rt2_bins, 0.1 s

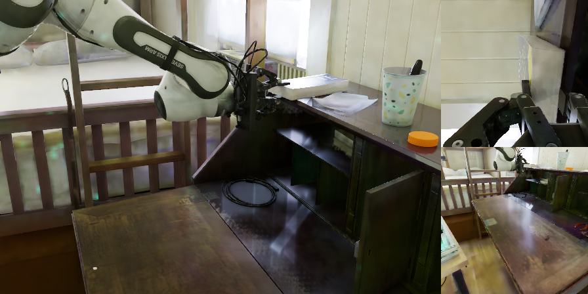R 885 117 271, 99 -12 -1, -1 -1 -100, 33. Camera 93 -718 543, 54 76 -35, 82 -58 0

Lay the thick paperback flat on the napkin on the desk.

0 128 128 128 128 128 128 89
